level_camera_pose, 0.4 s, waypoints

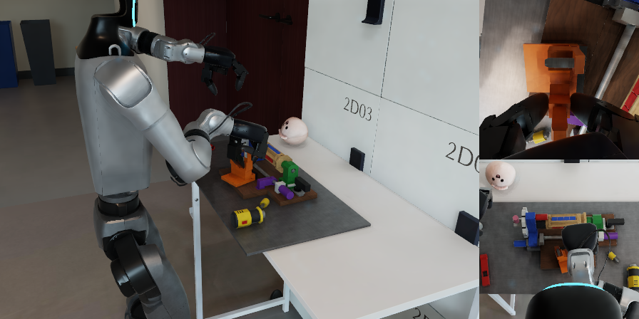R 22 447 989, 2 100 0, 76 -1 64, 18, tips -14 72 126, -15 100 124, -50 44 59. L -32 315 1205, 16 99 2, 98 -17 12, 51, tips 13 53 125, 14 113 132, 46 41 54. Camera 514, 0 40 92, 100 -1 0
R506612497502600500576499564018t500500500i500500500m500500500 L492579551516599502598483512051t500500500i500500500m500500500

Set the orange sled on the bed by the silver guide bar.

R505612497501600500577500564000 L492579551516599502598483512056
